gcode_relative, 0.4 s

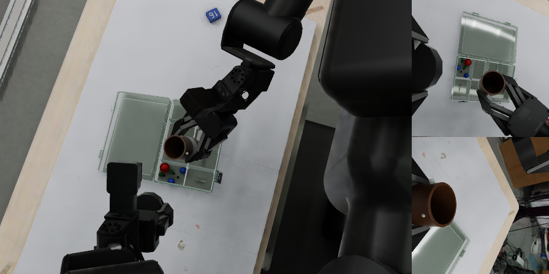R 277 32 133, 43 65 -63, 78 -62 -11, 50. L 297 179 222, 0 -42 -91, -97 -21 10, 59. Camera 176 216 1103, 7 -22 -97, -96 -29 0

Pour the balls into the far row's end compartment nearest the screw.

T1 G91 G1 X13.1 Y-18.9 Z14.0 A-4.1 B-12.1 C10.6 S29.6
T2 G91 G1 X0.0 Y0.0 Z0.0 A0.0 B0.0 C0.0 S39.7
